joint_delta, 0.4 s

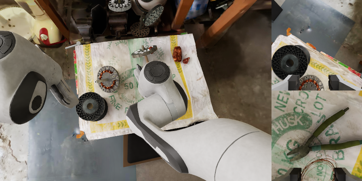R joints 19 34 6 -115 -4 149 135, 549 -51 70, -1 2 -100, -90 -44 0, 45. L joints 5 13 -11 -124 4 136 -90, 560 251 209, 0 0 -100, 79 61 0, 41. Camera 415 3 753, 21 0 -98, -2 -100 0

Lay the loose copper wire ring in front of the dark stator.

R580501507449460551537497 L500500500500500500500503
